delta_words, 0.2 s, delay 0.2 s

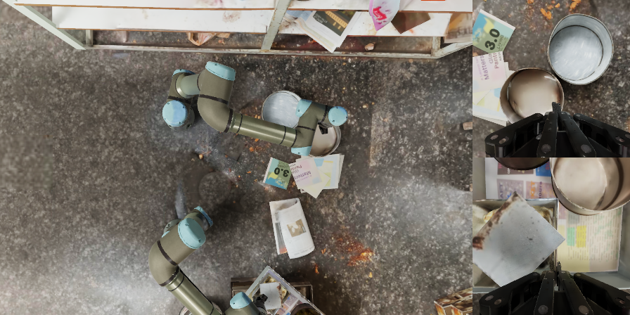R 137 1773 -720, 0 100 0, -65 0 -76, 4. L 440 1792 122, 0 100 0, -15 0 99, 0. Camera 1995, 3 100 -3, 100 -3 0

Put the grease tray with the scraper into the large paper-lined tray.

R left 1 up 4 away 2 tipaway 0 open 13 L right 0 tipaway 0
